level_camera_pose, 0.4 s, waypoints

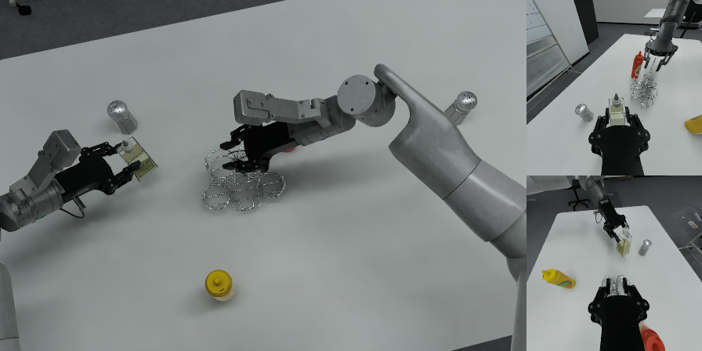R -54 857 294, -81 57 -12, -15 0 99, 30. L -244 882 296, 67 46 57, 65 1 -76, 37. Camera 1030, 0 96 29, 100 0 0
R486714324419557488485500599030 L439721324567546557565501424037

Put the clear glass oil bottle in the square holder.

R492712324419557488485500599030 L444713309575547547552500415020
